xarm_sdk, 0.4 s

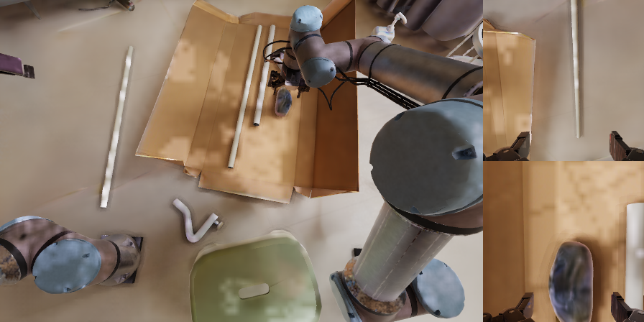R 615 -135 74, 4 -1 -100, 14 99 0, 86. L 371 488 431, 50 2 -86, -1 100 1, 88. Camera 76 1 756, 35 4 -94, 5 -100 -2
right.set_servo_cartesian([615.4, -134.8, 73.9, -179.8, 2.6, 171.8])
right.set_gripper_position(836)
left.set_servo_cartesian([370.6, 488.1, 430.6, 179.1, 30.2, -179.9])
left.set_gripper_position(849)

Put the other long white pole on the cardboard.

right.set_servo_cartesian([626.3, -163.9, 93.4, -181.8, 0.6, 162.5])
right.set_gripper_position(841)
left.set_gripper_position(850)
